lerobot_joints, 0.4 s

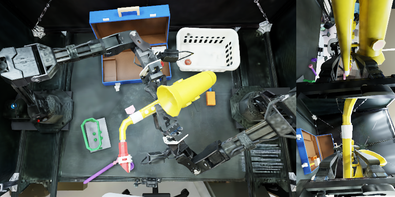R joints 33 16 17 -101 94 39, -43 -18 305, 79 59 20, -10 -20 97, 50. L joints 23 21 -7 -84 84 4, -19 -37 305, -89 -44 -13, -5 -19 98, 39. Camera -136 -5 860, 22 2 -98, -1 -100 -2
{"right_j1.pos": 32.7, "right_j2.pos": 15.7, "right_j3.pos": 16.5, "right_j4.pos": -101.0, "right_j5.pos": 93.8, "right_j6.pos": 39.3, "right_grip.pos": 84, "left_j1.pos": 23.3, "left_j2.pos": 21.4, "left_j3.pos": -7.3, "left_j4.pos": -83.6, "left_j5.pos": 83.9, "left_j6.pos": 4.4, "left_grip.pos": 65}

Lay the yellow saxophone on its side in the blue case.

{"right_j1.pos": 35.2, "right_j2.pos": 16.0, "right_j3.pos": 16.7, "right_j4.pos": -99.3, "right_j5.pos": 95.9, "right_j6.pos": 39.7, "right_grip.pos": 86, "left_j1.pos": 23.4, "left_j2.pos": 21.4, "left_j3.pos": -7.0, "left_j4.pos": -83.3, "left_j5.pos": 84.0, "left_j6.pos": 4.4, "left_grip.pos": 0}
